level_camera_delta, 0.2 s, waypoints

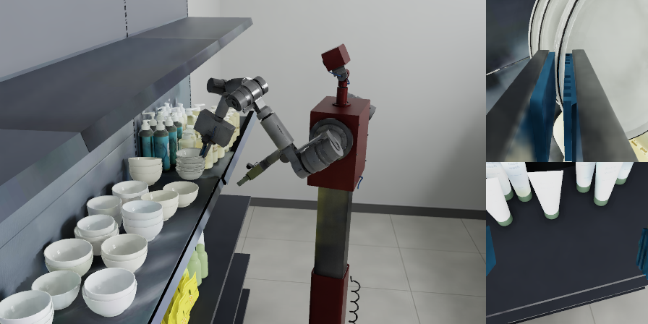R 1 999 2464, -69 67 27, 38 2 93, 74. L -156 684 1972, -38 91 18, -83 -42 37, 5. Base. Camera 791, 0 34 94, 100 0 0

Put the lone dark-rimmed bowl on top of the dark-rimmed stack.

R500500500 L500508499500500500495 B500500500
